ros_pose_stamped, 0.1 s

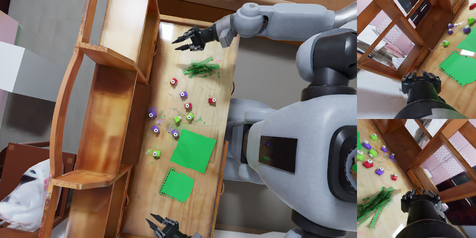R 367 -356 101, 83 16 -54, 52 -58 63, 26. L 394 326 96, 80 -23 -55, -58 -54 -62, 25. Camera 321 -28 992, 0 -4 -100, -99 -11 0
right_pose: {position: {x: 0.3675, y: -0.3564, z: 0.1011}, orientation: {x: 0.762, y: 0.435, z: 0.455, w: 0.153}}
right_gripper: {position: 0.0255}
left_pose: {position: {x: 0.3942, y: 0.3260, z: 0.0962}, orientation: {x: -0.747, y: 0.464, z: -0.458, w: 0.127}}
left_gripper: {position: 0.0248}

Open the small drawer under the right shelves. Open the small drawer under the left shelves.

right_pose: {position: {x: 0.3942, y: -0.3582, z: 0.0783}, orientation: {x: 0.679, y: 0.552, z: 0.427, w: 0.229}}
right_gripper: {position: 0.0243}
left_pose: {position: {x: 0.4337, y: 0.3171, z: 0.0751}, orientation: {x: -0.648, y: 0.588, z: -0.438, w: 0.205}}
left_gripper: {position: 0.0244}
